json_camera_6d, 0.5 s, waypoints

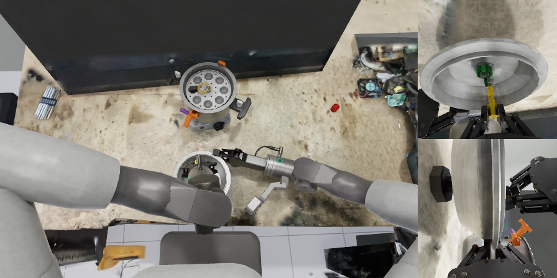R 18 39 820, -97 -24 9, 0 -35 -94, 5. L -29 67 783, -8 -14 99, -99 11 -7, 15. Camera 849, 0 -34 -94
{"right": {"position": [0.018, 0.039, 0.820], "rotation": [-0.255, 0.907, -0.336, -0.003, -0.348, -0.937], "gripper": 0.005}, "left": {"position": [-0.029, 0.067, 0.783], "rotation": [0.094, 0.984, 0.152, -0.992, 0.106, -0.068], "gripper": 0.015}}

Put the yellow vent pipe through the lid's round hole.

{"right": {"position": [0.018, 0.039, 0.820], "rotation": [-0.255, 0.907, -0.336, -0.003, -0.349, -0.937], "gripper": 0.000}, "left": {"position": [-0.028, 0.068, 0.787], "rotation": [0.092, 0.987, 0.131, -0.992, 0.103, -0.073], "gripper": 0.000}}
